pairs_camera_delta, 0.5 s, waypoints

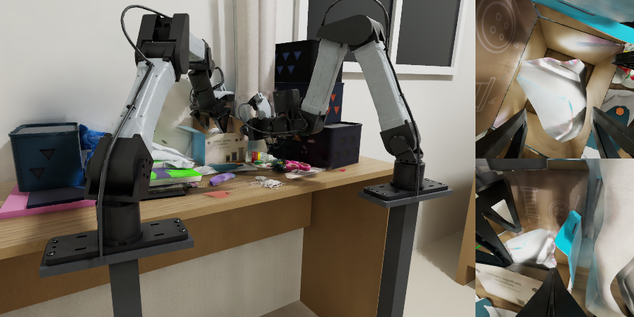R 18 -94 1021, -70 -1 71, 70 -18 69, 0. L -73 -100 1018, 22 77 60, 79 22 -58, 71. Camera 251, 0 -97 -23

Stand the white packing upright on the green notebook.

R: position x=+1 y=+3 z=+1 rotation rx=-0.7 ry=+0.3 rz=-1.2 | L: position x=-4 y=+12 z=+9 rotation rx=-1.0 ry=-0.1 rz=+0.5 grip=+1
